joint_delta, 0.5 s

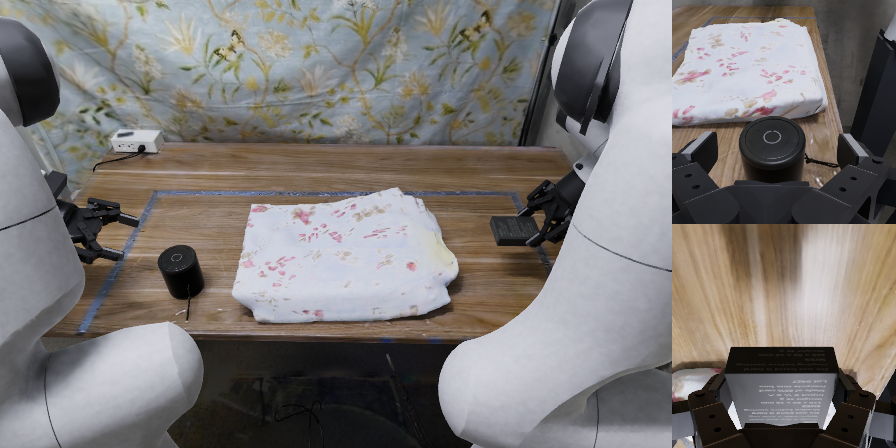R joints -11 17 -20 -123 36 118 -9, 476 -429 140, 3 50 -87, -100 1 -3, 67. L joints 25 25 20 -118 -48 83 113, 407 401 170, 3 -90 -43, -100 -2 -1, 85. Camera -180 -13 766, 73 0 -68, 1 -100 1

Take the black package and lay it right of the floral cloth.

R465654523566550534426460 L561715454644461436556499
